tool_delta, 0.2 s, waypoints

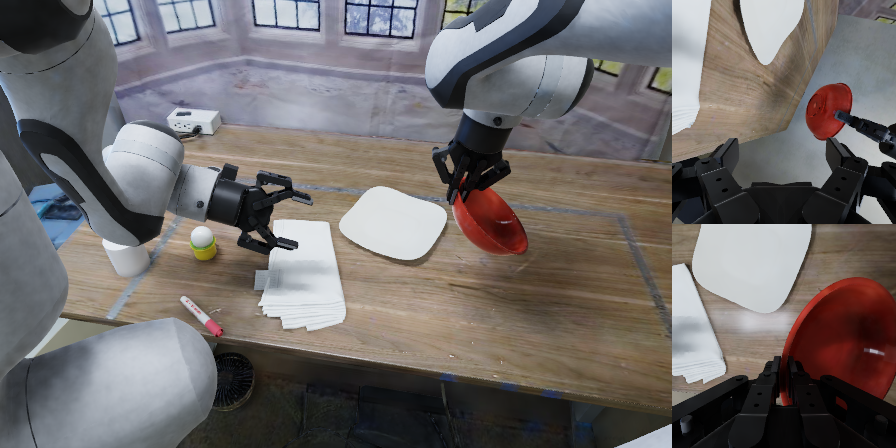R 204 474 593, -13 99 2, 98 14 -14, 6. L -65 527 580, 94 34 -4, 33 -87 38, 78. Camera 703, 0 67 74, 100 0 0

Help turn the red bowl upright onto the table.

R504542585447500502494 L498418411554526467501
